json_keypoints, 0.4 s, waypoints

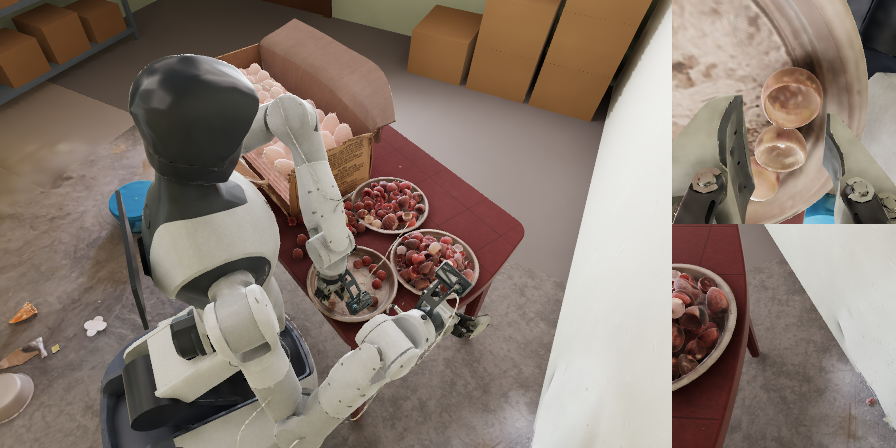R 458 -344 288, 93 25 -27, 26 -97 -3, 126. L 247 -89 39, 0 0 -100, -95 -30 0, 34. Camera 3 -717 1123, 25 61 -75, 93 -38 0
{"right": {"points": [347.0, -374.5, 320.3, 439.4, -273.4, 289.5, 477.1, -414.6, 285.7]}, "left": {"points": [247.2, -88.6, 159.5, 221.5, -96.9, 39.5, 272.7, -80.7, 39.4]}}

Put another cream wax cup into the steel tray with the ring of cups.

{"left": {"points": [273.7, -44.1, 206.0, 248.0, -52.4, 86.0, 298.7, -36.1, 85.9]}}
